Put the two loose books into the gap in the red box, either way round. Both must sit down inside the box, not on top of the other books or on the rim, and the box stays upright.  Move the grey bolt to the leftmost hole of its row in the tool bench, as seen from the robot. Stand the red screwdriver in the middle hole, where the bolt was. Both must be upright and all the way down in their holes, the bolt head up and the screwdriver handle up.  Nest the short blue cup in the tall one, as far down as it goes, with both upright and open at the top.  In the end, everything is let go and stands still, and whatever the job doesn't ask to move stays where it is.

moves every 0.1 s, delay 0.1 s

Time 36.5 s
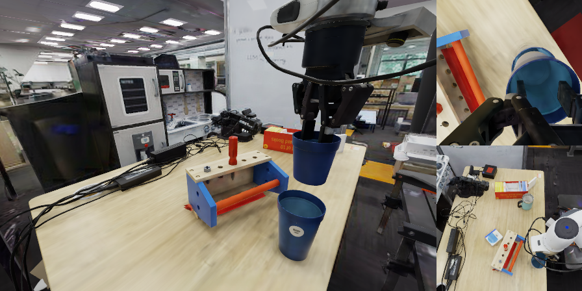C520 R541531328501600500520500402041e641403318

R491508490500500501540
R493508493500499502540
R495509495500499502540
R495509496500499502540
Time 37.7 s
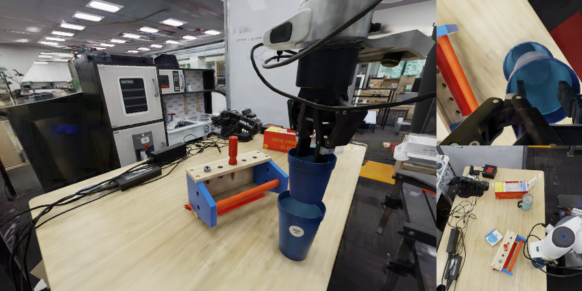C520 R538537325501600500520499402041e634404322

R499499498500500501540
R501500499500500501540
R501500500500500500540
R502500501500500500540
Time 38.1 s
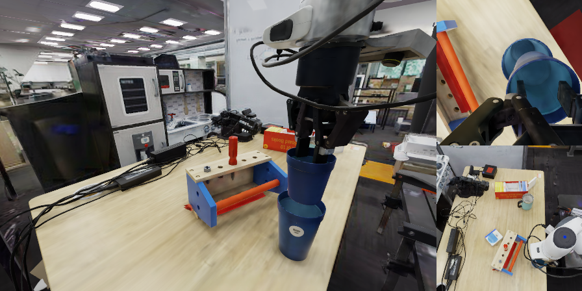C520 R537537324500600500521500402041e634404322

R502500501500500500540
R502500501500500500540
R502500501500500500540
R502514504500500500540
R501528507500500500540
R501542506500500500540
R500551504500500500540
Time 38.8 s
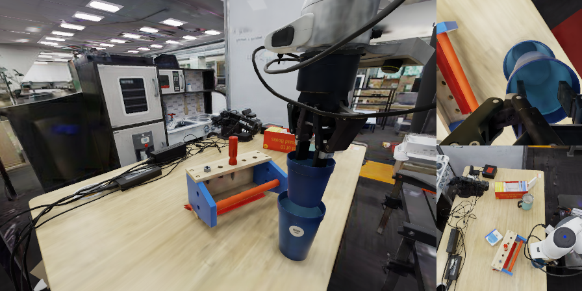C520 R538540325500600501521501402041e632405323

R498553501499500499540
R497550500499501499540
R496537500499501499540
R495531499499501499540
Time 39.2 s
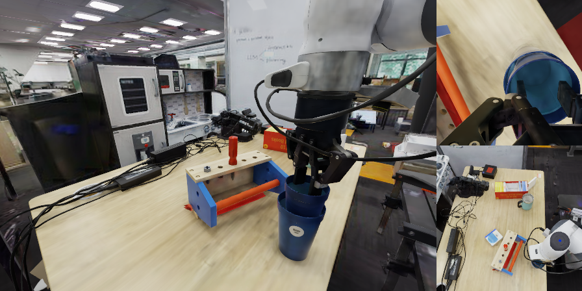C520 R539554326500600501521501402041e624408329

R494526500500500499540
R493522500500500500540
R493521500500500500540
R493519501500500500540
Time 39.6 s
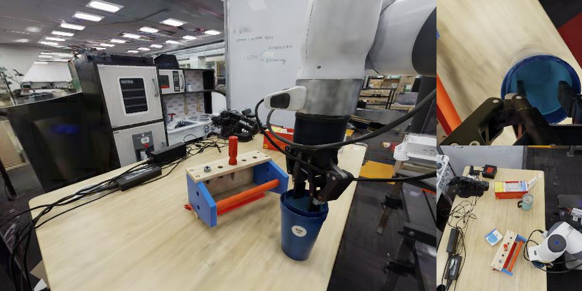C520 R539561325500600500521500402041e618411333

R494517502501500499540
R494514502501500499540
R493513502501500499540
R493512502501500500540
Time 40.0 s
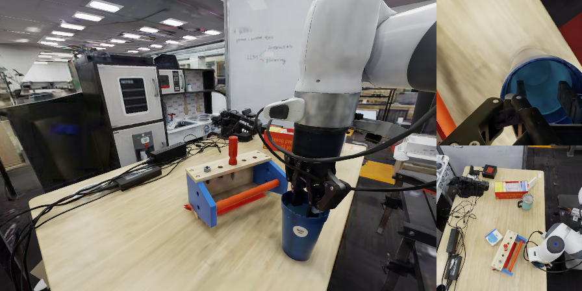C520 R539565325500600500521500402041e615413335

R494511502501500500540
R494510502500500500540
R494509502500500499540
R494508503501500499540
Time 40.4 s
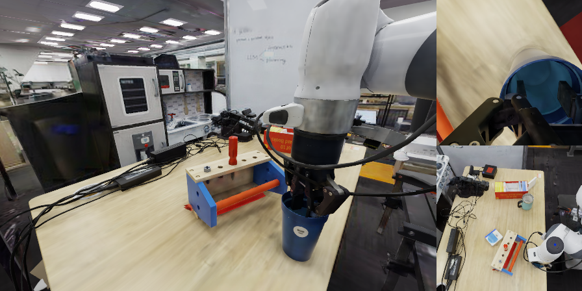C520 R539567325500600499521499402041e613414335

R494507503501500499540
R495506503501500499496
R495505503
R495504503
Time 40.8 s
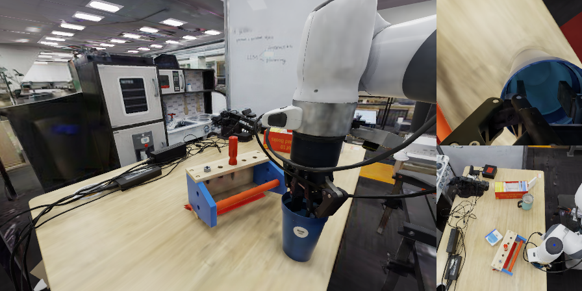C520 R539568325500600499521499402041e612415336

R495504503
R496504503
R497504502
R499503501
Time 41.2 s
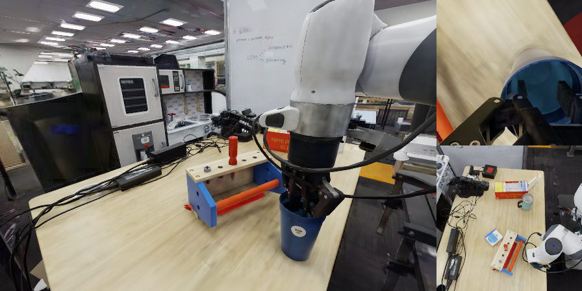C520 R538568326500600500521500402038e612415335

hold
R502501501
R503501501
R503501501
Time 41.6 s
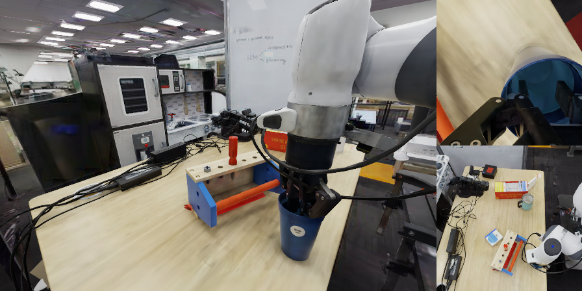C520 R537569326500600500521500402036e611416336

R503501501
R503501501
R502501501
R502501500
R502501500
R502501500
R502501500
R502501500
R502501500
R502501500
R502501500
R502501500
R502501500
R502501500
R502501500
R502501500
R502498500
R502495500
R502490500500500500480
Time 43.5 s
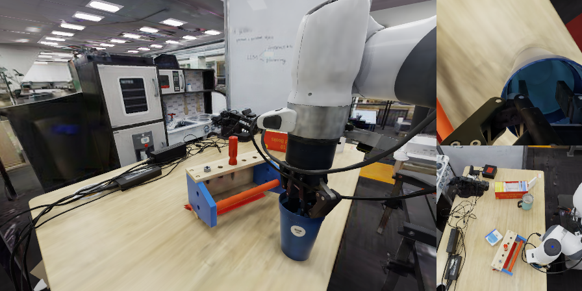C520 R537569326500600500521500402036e611416336

R502486500500500500480
R501478500500500501482
R500470500500500501492
R500455499
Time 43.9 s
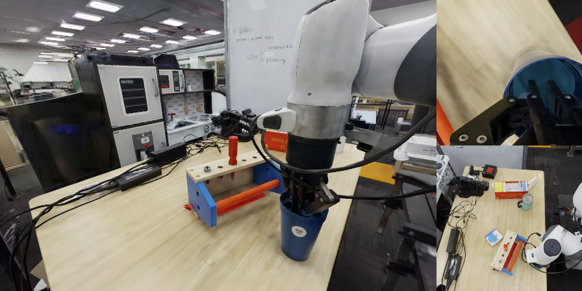C520 R538568326501600500520500402016e612415335

R500443499
R508438508
R516437517
R527450528
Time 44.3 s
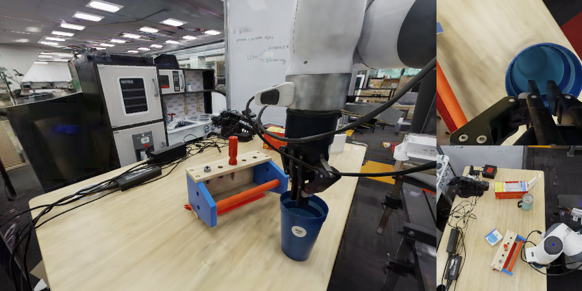C520 R537554327502600500519499402016e621410332

R536463535
R538475534
R539482534
R538485535
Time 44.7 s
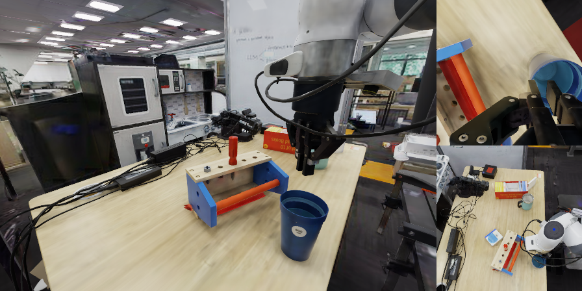C520 R544547338502600500519500402016e631405327

R535486532
R535487534
R535487535
R533487532
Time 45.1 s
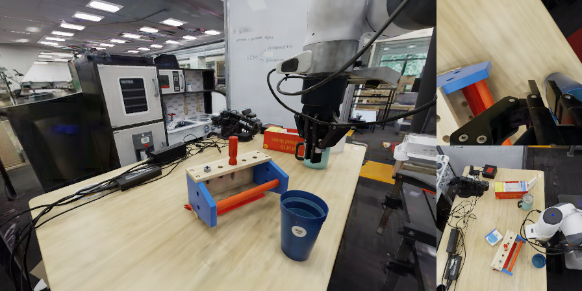C520 R551546347503600500520499402016e636404325

R534487534500499503507
R535488534500500503507
R533489532500500503507
R533489532501499503507
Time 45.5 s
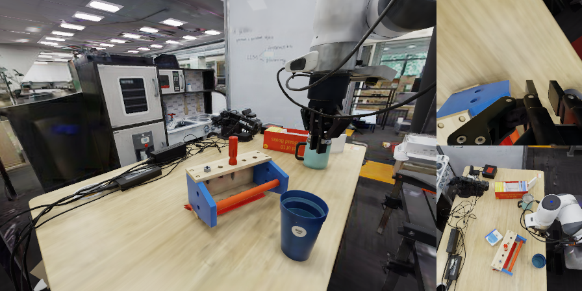C520 R560545358503600500519499402022e640403324

R533490533501499503505
R531490530501499503505
R532490532500499503506
R532491533500499503505
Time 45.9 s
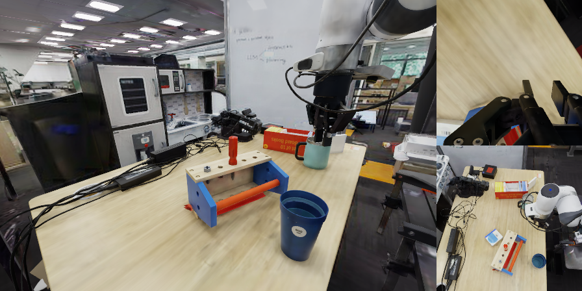C520 R568544369503600500519499402029e643402324

R530491531501499503500
R531491532501499503504
R531492533501499503500
R530492531501498503500
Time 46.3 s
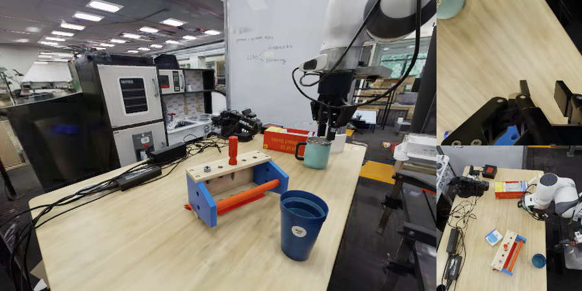C520 R576544379502600499518499402036e645402326

R531492533501498502505
R531493534502498502505
R529493532502498502500
R529494534502498502500
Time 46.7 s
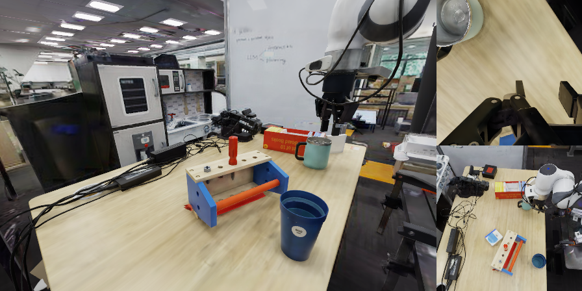C520 R585544390502600499517498402043e646402327

R528494536502497502500
R525495535502497502500
R525496538502498502507
R525498540501498502507
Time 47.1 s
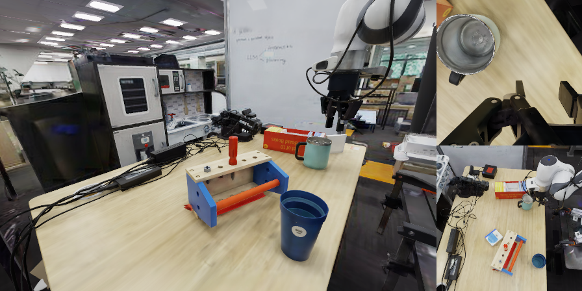C520 R594543399501600499517499401043e648402329

R523499538501498501505
R524500540501497501500
R524500541501497501500
R523500538501497501500
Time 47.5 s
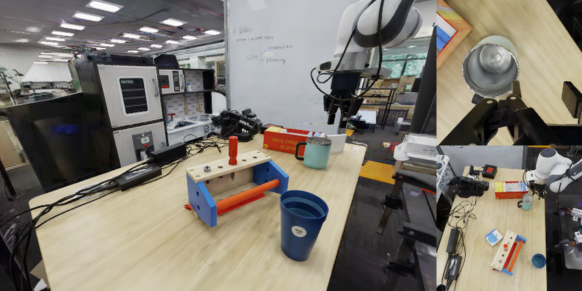C520 R602544410501600499517499401049e648403333

R524501540
R525501540
R522501538
R523501539
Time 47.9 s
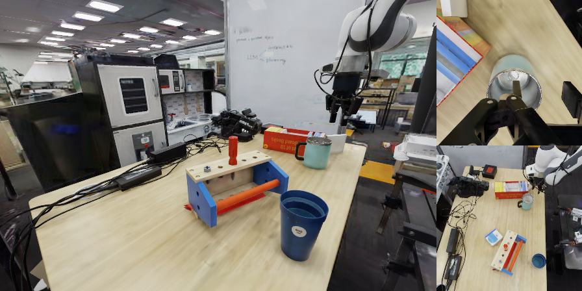C520 R611545422501600499517499401049e647404340

R524502541
R522502538
R522503539
R522504540
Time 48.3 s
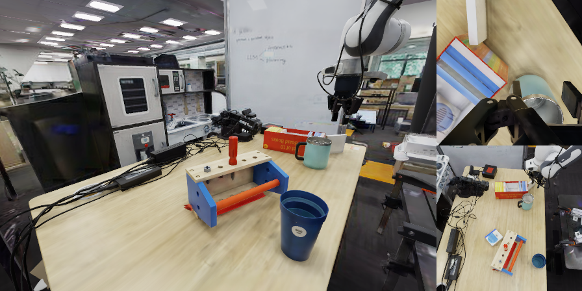C520 R618546431502600500517499402049e646406345

R519503538
R520505539500499503500
R519507540500499504500
R517507538500499504500
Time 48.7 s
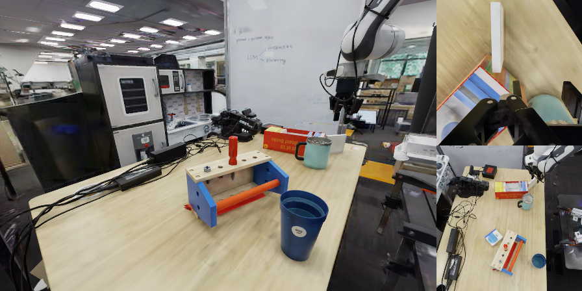C520 R627548441504600500518499402049e645408352

R515512535500499504500
R511514530500499504500
R507515526501499504500
R504513523501499504500
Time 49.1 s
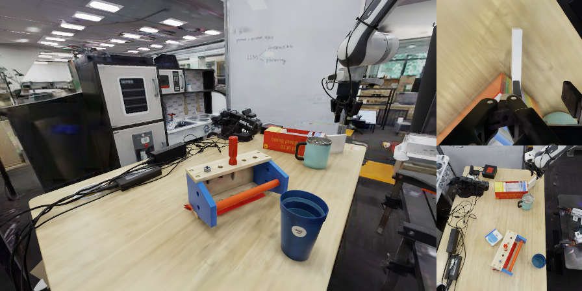C520 R634552450504600499517498402049e644412360

R500508519502499504500
R496507515502499504500
R494506511503499504500
R493506509503499505500
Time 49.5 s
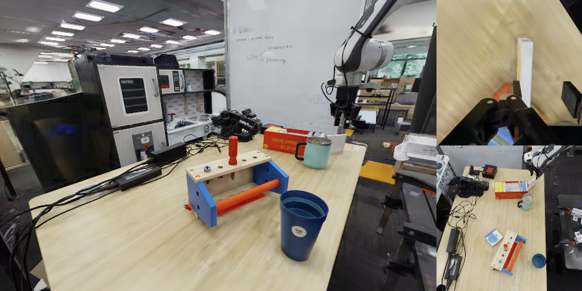C520 R636557453504600497517497402049e643415365

R493506508503499505500
R492505508503499505500
R492505509503499505500
R492504509504499505500
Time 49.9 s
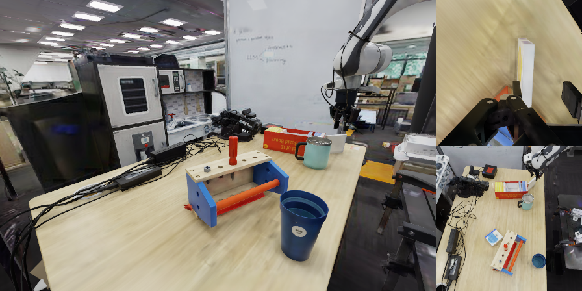C520 R636560453504600497518496402049e643417367

R492501509504499505500
R492499508504500505500
R492497508503500505500
R492495508503500505500
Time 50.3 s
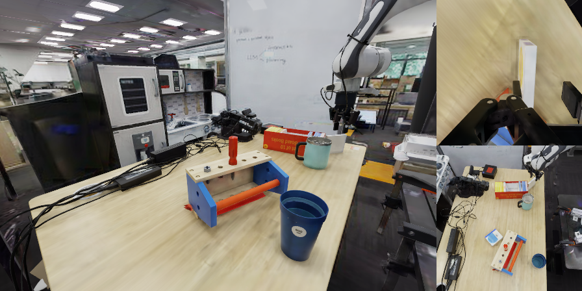C520 R636562453504600497518496402049e642418368

R492495508503499505500
R491495507503499505500
R493496506503499504500
R496496503502500502500
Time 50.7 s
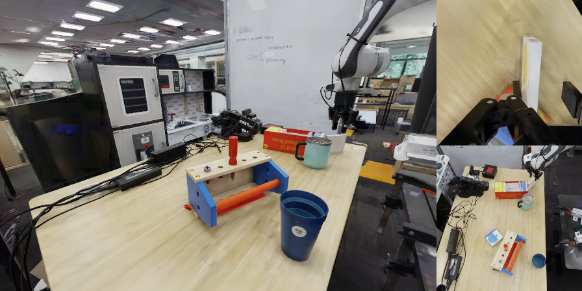C520 R635561455502600499518498402049e643418368

R498497501
R499497499
R499498499
R500498498
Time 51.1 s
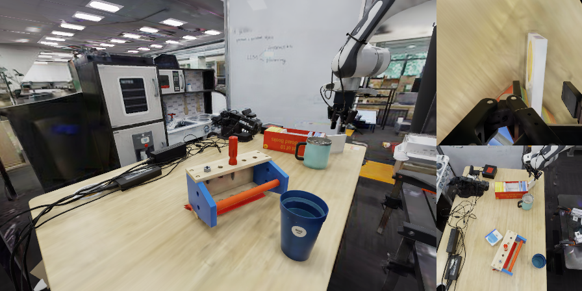C520 R634561456500600500518500402049e643418369

R500498498
R500498498
R500498498
R500498498
R501499498
R501500497
R501500497
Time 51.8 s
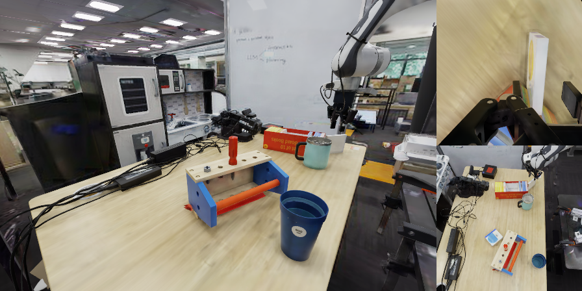C520 R634561456500600500518500402049e643418368

R501500497
R501500498
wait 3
R501510502500500500486
R502520504500500500486
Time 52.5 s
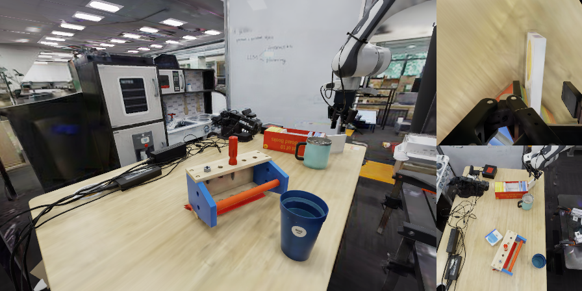C520 R634561455500600500518500402048e643418368

R502527504500500500489
R501532506
R500531507
R499528507
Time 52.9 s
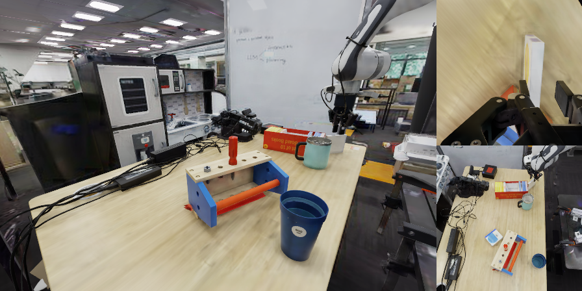C520 R635566454501600499518499402035e643419370

R498522509
R498517510
R498513511
R498511511
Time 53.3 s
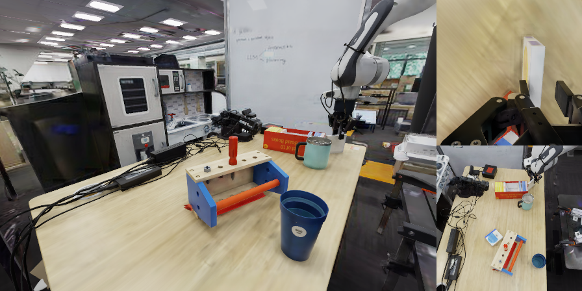C520 R635569453501600499518499402035e642421372

R497510511501499501464
R497510511501499501464
R497510511501499501467
R498510511501500501477
